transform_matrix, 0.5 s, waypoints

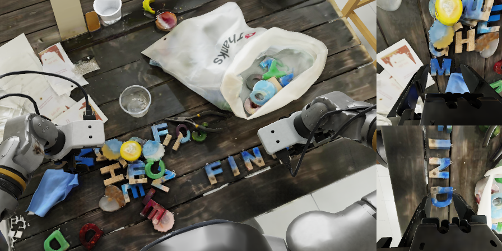R 184 -237 34, 0 26 -96, 100 3 1, 41. L 305 156 40, -6 -22 -97, -99 14 3, 60. Camera 84 4 701, 30 -11 -95, -34 -94 0
right matrix: -0.028 1.000 0.000 0.184 0.965 0.027 0.262 -0.237 0.262 0.007 -0.965 0.034; gripper: 0.041
left matrix: -0.129 -0.990 -0.063 0.305 -0.966 0.140 -0.219 0.156 0.225 0.032 -0.974 0.040; gripper: 0.060

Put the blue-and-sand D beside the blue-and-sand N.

right matrix: -0.029 0.999 -0.020 0.178 0.970 0.032 0.243 -0.241 0.243 -0.012 -0.970 0.029; gripper: 0.000
left matrix: -0.134 -0.990 -0.044 0.310 -0.964 0.140 -0.224 0.155 0.228 0.012 -0.974 0.044
